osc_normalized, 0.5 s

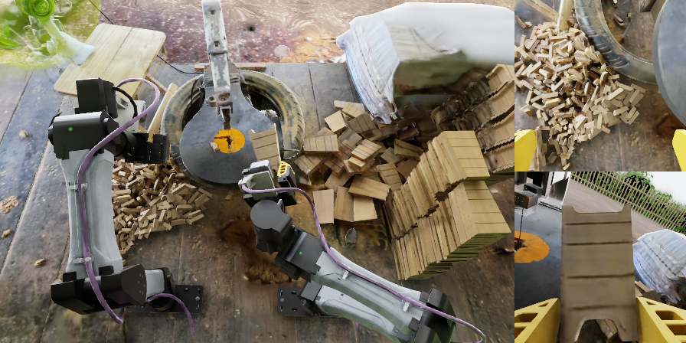R 249 -66 298, 100 0 -8, 3 -92 40, 50. L 279 235 320, 47 -3 -88, -3 -100 1, 93. Camera -121 -29 928, 50 -1 -87, 2 -100 2

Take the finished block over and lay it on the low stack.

[-0.058, 0.326, 0.065, -0.175, -0.221, 0.227, 0.80, -0.040, -0.266, 0.178, -0.286, -0.114, 0.118, -1.00]
